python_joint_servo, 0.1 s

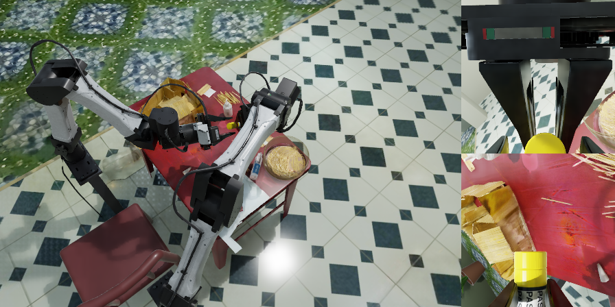R joints 20 132 134 -77 -39 45, 428 -44 184, -3 66 -75, -35 -71 -61, 18. L joints -50 107 55 48 -27 38, 389 -40 203, 92 -39 -6, -34 -70 -63, 40. Camera 46 -456 909, 34 41 -84, 77 -64 0
right.servo_j([0.343, 2.311, 2.346, -1.348, -0.686, 0.783])
right.gripper.move(0.018)
left.servo_j([-0.881, 1.859, 0.962, 0.835, -0.474, 0.656])
left.gripper.move(0.040)

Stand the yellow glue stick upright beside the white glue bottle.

right.gripper.move(0.004)
left.gripper.move(0.025)
